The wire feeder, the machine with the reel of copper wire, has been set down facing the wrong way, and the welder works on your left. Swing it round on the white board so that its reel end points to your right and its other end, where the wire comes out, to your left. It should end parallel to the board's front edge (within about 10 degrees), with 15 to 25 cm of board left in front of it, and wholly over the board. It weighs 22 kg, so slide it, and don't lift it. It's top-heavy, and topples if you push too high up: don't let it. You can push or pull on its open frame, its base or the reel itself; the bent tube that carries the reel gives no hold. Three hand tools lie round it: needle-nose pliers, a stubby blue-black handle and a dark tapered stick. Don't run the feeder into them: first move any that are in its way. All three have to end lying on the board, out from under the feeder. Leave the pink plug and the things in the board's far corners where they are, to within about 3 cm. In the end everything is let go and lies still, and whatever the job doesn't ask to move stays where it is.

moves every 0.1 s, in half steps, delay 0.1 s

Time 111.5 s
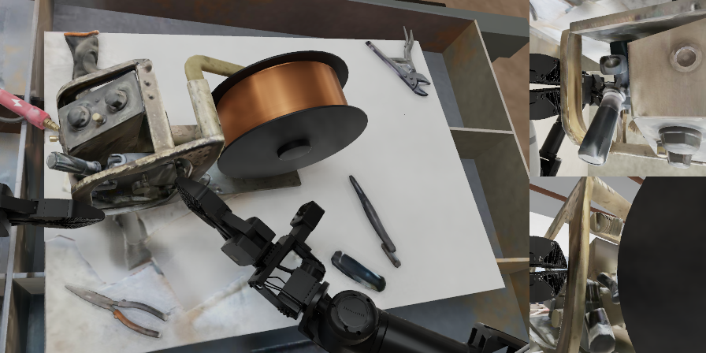C563 R510669320421484558487599510000e630648241 L485674304600506505506400499000e444617249

R524500539502512498500 L503488522
R520500529502510500500 L505492514
R517502521502508500500 L504494506
R515502517 L504496504500500500500
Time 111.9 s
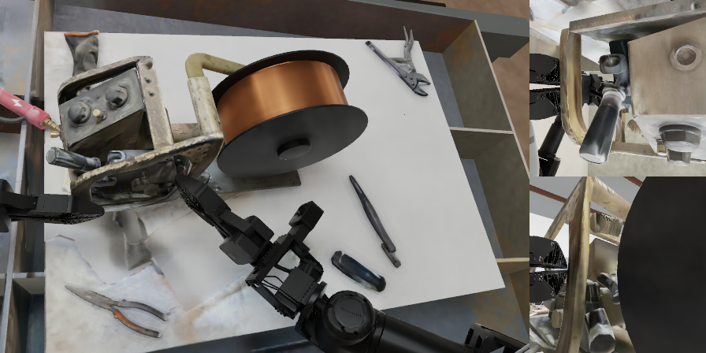C563 R510669321422483560487599510000e629648241 L484674305600505505505400498000e445616251

R515502517 L504496504
R513502513500504498500 L504498500
R509502510 L502502498
R506504506500502500500 L500504496e498492504
